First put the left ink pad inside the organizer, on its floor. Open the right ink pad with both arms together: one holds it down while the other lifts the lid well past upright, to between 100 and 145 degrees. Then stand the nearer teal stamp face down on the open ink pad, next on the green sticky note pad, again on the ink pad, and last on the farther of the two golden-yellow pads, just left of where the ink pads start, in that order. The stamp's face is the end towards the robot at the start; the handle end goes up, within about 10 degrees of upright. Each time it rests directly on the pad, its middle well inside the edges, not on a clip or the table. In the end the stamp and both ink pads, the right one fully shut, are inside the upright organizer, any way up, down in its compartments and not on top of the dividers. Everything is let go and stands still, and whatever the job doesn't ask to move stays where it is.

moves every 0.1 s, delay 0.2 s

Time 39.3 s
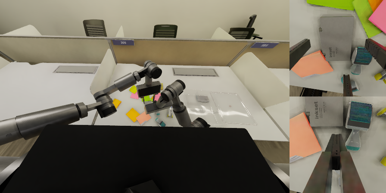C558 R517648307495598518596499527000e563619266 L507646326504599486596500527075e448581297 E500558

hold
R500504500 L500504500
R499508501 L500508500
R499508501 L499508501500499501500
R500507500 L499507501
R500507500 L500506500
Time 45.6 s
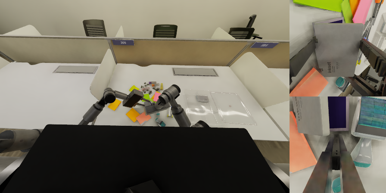C558 R515658309495598518596500529000e566622263 L503651326575566509563425520059e404626268 E500558

L500500499500500501509
hold
hold
hold
hold
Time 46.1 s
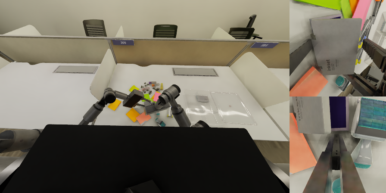C558 R515658309495598518596500529000e566622263 L504651325575566509564425519068e405626269 E500558

hold
R502494499 L501498503497500506500
R504489498 L502496505495500512500
R504490499 L502495506497500511500
R500494505 L502497505497500513500
R497497509 L504499502495501517500
R498503506 L505498503495501518500
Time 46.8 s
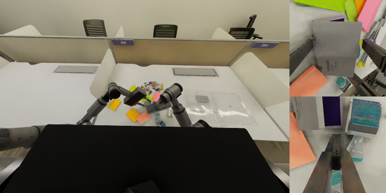C558 R517655309495598518596499528000e566622264 L504651326563578504575438524068e411620277 E500558

R499507501 L504500503495500517500
R500507500 L503502502495500517500
R500507500 L502503501495501518500
R500504500 L499503500495501518500
L497502500495500517500
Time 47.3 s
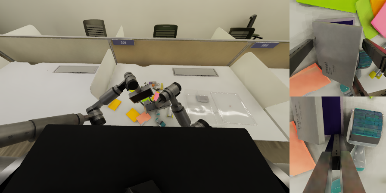C558 R516657312494598519596500528000e566621265 L505653326533594494591470528068e427606291 E500558

L494497498497500509500
L493492498
L491492498
L491490497
L494493498
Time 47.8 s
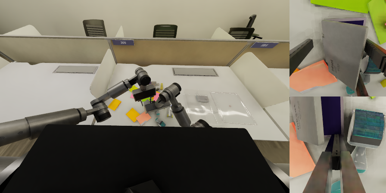C558 R516657312494598519596500528000e566622264 L502653325514598489595490529068e437596295 E500558

L494494498e499505497
L491492497e498506496
L494495498
L493496498
L490494497
